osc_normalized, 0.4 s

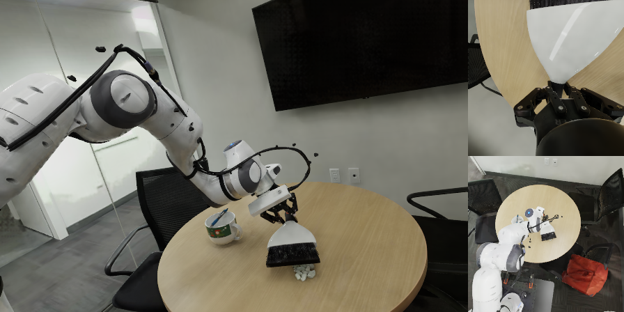R 744 -140 72, 30 -26 -92, -38 85 -37, 36. Camera -14 -514 560, 79 56 -25, 52 -83 -23

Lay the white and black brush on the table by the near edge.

[-0.384, 0.052, -0.009, -0.006, -0.010, -0.709, 0.99]
